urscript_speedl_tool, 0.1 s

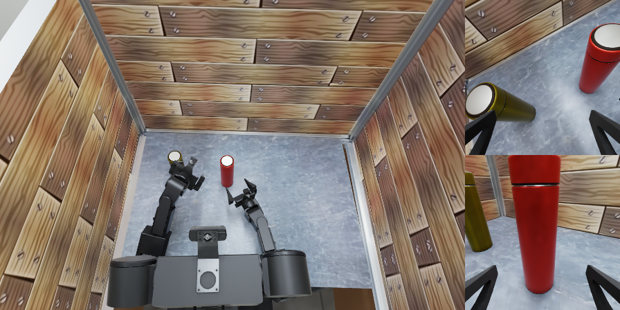R 36 1200 555, -47 2 88, 88 1 47, 99. L -164 1050 558, 22 61 76, 86 24 -44, 100. Camera 1311, 1 86 52, 100 -1 0

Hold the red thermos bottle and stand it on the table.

speedl(in_tool([-0.025, -0.017, 0.018, 0.05, -0.01, -0.02]), a=5) # right
rq_move(3) # right
speedl(in_tool([0.024, 0.015, 0.002, -0.04, -0.05, 0.07]), a=5) # left
rq_move(1) # left
